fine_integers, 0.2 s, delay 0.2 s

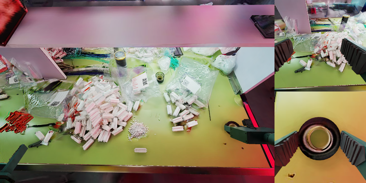R 486 -373 22, 43 0 -90, 0 -100 0, 67. L 356 465 262, 92 -2 -38, -2 -100 -2, 80. Camera 324 83 658, 50 2 -87, 2 -100 -2
48623,-37316,2226,-30614,1,-6897,6714,35643,46460,26214,-26121,431,-17448,8000

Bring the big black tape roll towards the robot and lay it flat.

48539,-37247,3835,-30628,-21,-6892,2616,35646,46475,26224,-26111,441,-17446,8000
